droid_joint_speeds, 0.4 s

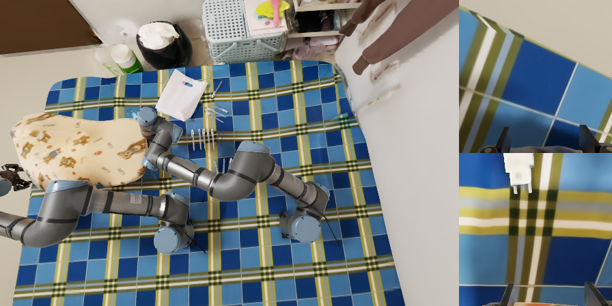R joints -29 -143 -52 -58 101 147, 510 431 93, -2 35 -94, -100 -8 0, 71. L joints -13 -142 -48 -75 79 -36, 367 1091 102, 21 5 -98, 90 39 22, 70. Camera 153 -23 1144, 23 2 -97, -8 -100 -4

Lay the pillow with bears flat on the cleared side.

[0.01, -0.04, -0.04, 0.09, 0.00, 0.01, 0.20, 0.01, -0.04, -0.05, 0.09, 0.00, 0.01, 0.20]
